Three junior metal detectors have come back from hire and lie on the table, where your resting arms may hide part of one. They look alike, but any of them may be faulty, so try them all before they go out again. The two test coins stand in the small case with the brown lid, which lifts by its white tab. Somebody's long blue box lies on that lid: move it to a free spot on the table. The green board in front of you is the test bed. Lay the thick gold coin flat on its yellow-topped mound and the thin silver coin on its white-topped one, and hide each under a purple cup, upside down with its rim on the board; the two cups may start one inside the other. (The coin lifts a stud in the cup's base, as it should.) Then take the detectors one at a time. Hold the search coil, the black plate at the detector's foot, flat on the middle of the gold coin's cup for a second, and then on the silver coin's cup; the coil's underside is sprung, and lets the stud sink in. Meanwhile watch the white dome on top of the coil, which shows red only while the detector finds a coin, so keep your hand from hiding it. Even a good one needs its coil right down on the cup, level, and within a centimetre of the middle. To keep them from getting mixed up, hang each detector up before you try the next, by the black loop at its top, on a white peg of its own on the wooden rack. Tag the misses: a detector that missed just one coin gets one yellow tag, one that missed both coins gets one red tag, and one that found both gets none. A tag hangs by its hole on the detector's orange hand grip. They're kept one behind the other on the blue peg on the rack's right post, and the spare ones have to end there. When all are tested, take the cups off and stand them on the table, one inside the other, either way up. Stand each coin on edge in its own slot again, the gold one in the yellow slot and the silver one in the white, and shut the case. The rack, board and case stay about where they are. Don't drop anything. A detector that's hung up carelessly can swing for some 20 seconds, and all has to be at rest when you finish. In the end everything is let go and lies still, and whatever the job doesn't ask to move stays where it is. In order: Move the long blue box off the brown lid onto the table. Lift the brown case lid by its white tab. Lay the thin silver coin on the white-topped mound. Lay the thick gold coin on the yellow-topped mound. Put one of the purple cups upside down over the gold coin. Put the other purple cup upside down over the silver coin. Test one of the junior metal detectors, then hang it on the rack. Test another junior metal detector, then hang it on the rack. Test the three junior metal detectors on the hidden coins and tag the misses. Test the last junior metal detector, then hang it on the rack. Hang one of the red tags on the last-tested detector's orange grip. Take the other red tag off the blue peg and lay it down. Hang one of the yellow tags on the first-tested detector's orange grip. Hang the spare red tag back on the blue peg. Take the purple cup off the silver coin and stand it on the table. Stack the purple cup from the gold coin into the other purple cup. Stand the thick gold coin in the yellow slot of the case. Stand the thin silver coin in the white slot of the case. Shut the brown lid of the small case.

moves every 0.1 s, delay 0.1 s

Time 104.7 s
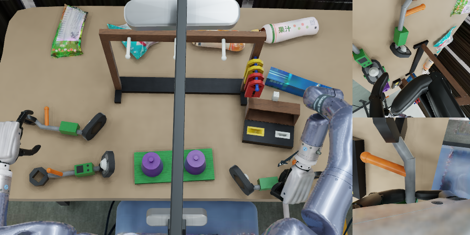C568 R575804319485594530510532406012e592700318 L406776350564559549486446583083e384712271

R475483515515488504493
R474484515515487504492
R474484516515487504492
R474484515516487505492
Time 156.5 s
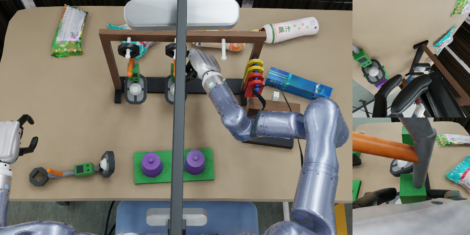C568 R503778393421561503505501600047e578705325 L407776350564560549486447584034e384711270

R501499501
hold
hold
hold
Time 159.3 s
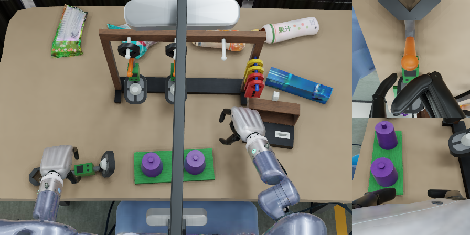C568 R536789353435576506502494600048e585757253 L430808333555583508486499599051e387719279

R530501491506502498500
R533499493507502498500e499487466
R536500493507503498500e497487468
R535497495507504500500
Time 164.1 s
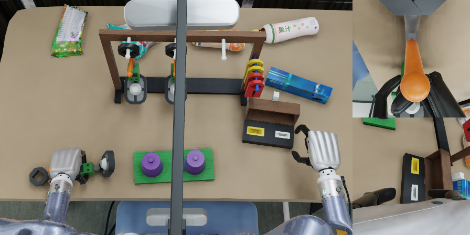C568 R585787344447574541510458590048e595736227 L435814333555583507486501599030e390726280

L505469504504505504490
L509476505506509507490
L514482505507512508490
L515484506508513509490
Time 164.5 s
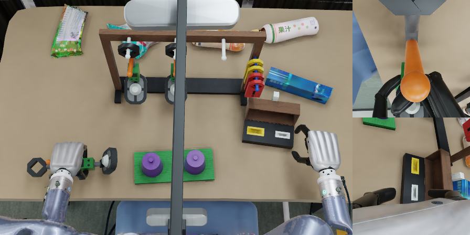C568 R585787344447574541510458590048e595736227 L438803335549587508495494600030e389721282

L516485506508514510490
L517485505508514510490
L517484505508514510490
L517484505507514509490
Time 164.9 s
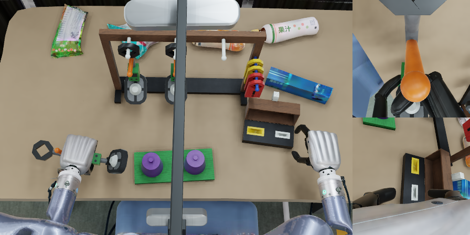C568 R585787344447574541510458590048e595736227 L443797337537593509517484597030e390721285

L517485506507514509490
L516485506508514510490
L517486505508514510490
L517487505508514510490
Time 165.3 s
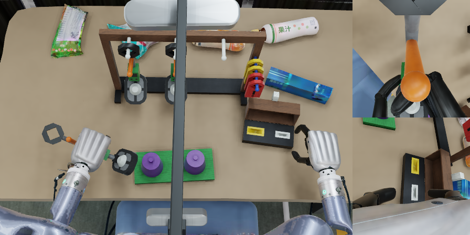C568 R585787344447574541510458590048e595736227 L450791340525596513539478589030e391720290

L518488505508514510490
L518489505507514510490
L519490504507514511490
L519491504508514511490
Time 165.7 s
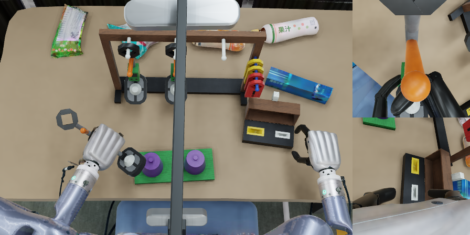C568 R585787344447574541510458590048e595736227 L457786342513597520559476577030e393719295

L520493504508514510490
L520494504507513511490
L521495504507513511490
L522496503507513511490
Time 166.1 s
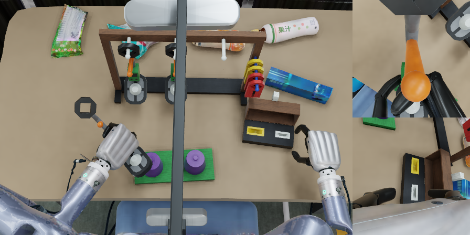C568 R585787344447574541510458590048e595736227 L464783344501595530577480561030e397717301

L521498503508513511490
L522499503507513511490
L520499503506512511490
L517499503505510508490
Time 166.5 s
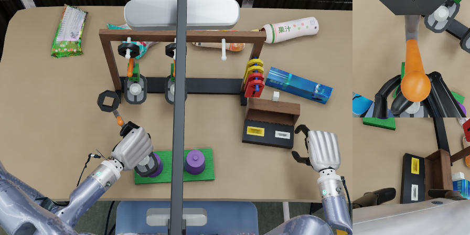C568 R585787344447574541510458590049e595736227 L472781346492591541589488544030e401717308

L514499502505508506490
L508500501503505504490
L506501500502504503490
L506500501502504504490
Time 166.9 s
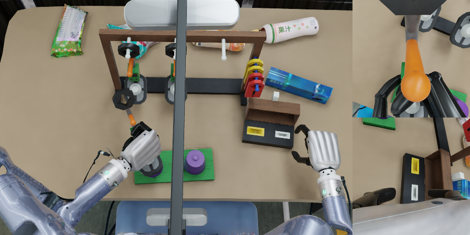C568 R585787344447574541510458590049e595736227 L477781347489587548594493534030e405715311

L507500501502505504490
L507499501503505504490
L506499502503504505490
L506500501502504504490
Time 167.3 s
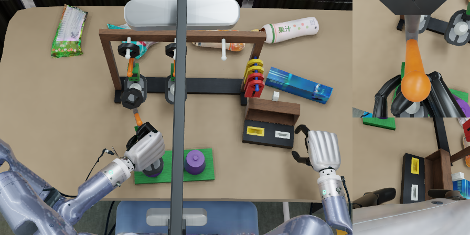C568 R585787344447574541510458590049e595736227 L480781348487585552596498528030e406714313

L505500500
hold
hold
hold
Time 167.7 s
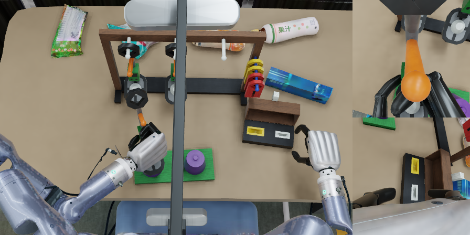C568 R585787344447574541510458590049e595736227 L481781348486584553597500526030e408714315

L500506502
L500510502501502499490
L500511500
L500510500
L501509500
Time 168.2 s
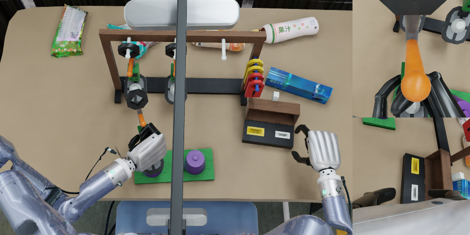C568 R585787344447574541510458590049e595736227 L481784349488583554597499524030e408715314

L500508499
L500508498
L500509498
L500506498
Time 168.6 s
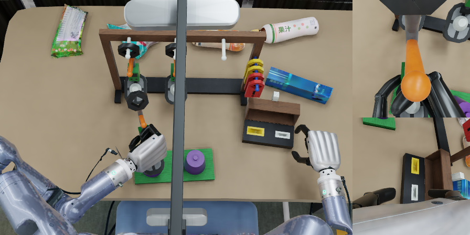C568 R585787344447574541510458590049e595736227 L481786349488583554597499524030e408717314

L500503498
L500503498
L500503498
L500503498
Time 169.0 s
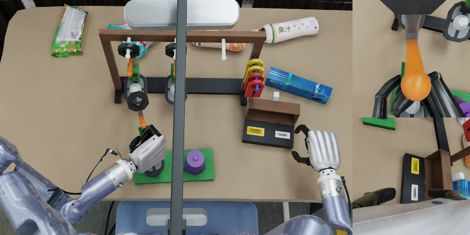C568 R585787344447574541510458590049e595736227 L481787349488583555597499524030e408718314

L499502498
L499502499
L500502499
L500502499
L500502499
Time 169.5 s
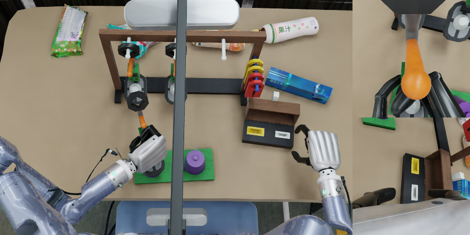C568 R585787344447574541510458590049e595736227 L481787349488583554597498524030e408717314

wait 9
L503490499499502500490
L507478500
L520479504501506499490
L533488505502509499490
L531494505503508500490
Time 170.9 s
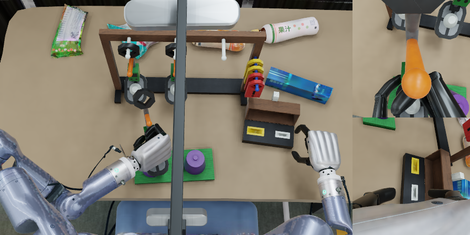C568 R585787344447574541510458590049e595736227 L486783348491584553598500518030e410713317

L533494505502508499490
L536495505502509499490
L535494505502509498490
L534495504502509498490
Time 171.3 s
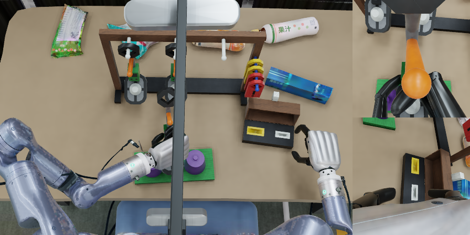C568 R585787344447574541510458590049e595736227 L499783349497584554600500505030e418712322

L533494505502509499490
L532493504502508499490
L523493504502505499490
L517499503502504498490
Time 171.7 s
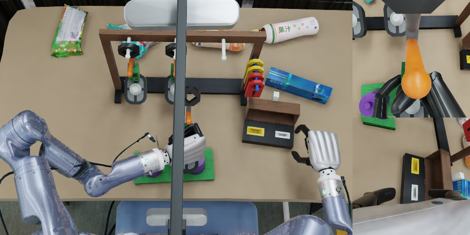C568 R585787344447574541510458590049e595736227 L511783349503584555600500494030e425710325

L514502503502503498490
L513502502502503499490
L512500502501503499490
L510497503
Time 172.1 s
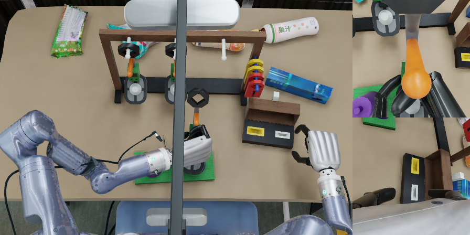C568 R585787344447574541510458590049e595736227 L515786350506584555599500490030e428712326

L507498503
L504501502
L503502502
L502503502
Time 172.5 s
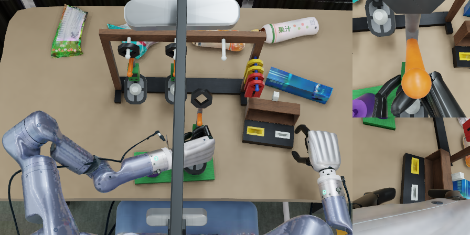C568 R585787344447574541510458590049e595736227 L517787350507583555599500489030e429713326

L501502501
hold
hold
hold
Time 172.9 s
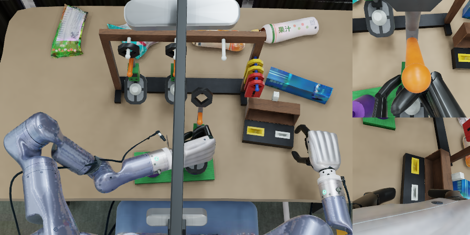C568 R585787344447574541510458590049e595736227 L517787351507583556599499489030e429714326

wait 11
L501487502501500500490
L502474504
L510466520509499498490
L517467534516498497490
L518475536517497497490
